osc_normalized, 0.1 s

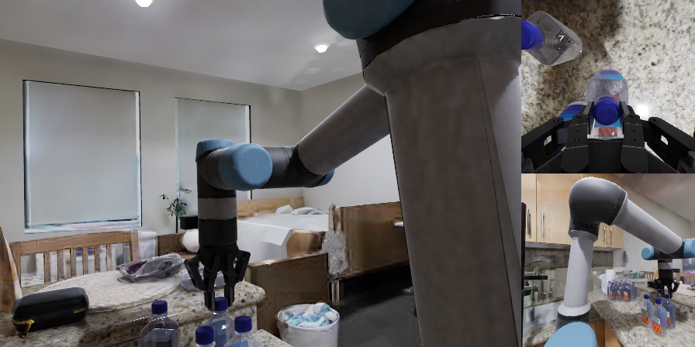R 534 66 192, -1 0 -100, -1 -100 0, 30. Camera -67 396 422, 81 -59 1, -59 -81 -3

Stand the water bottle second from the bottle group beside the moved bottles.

[0.002, 0.000, -0.008, 0.000, 0.000, 0.000, 0.30]
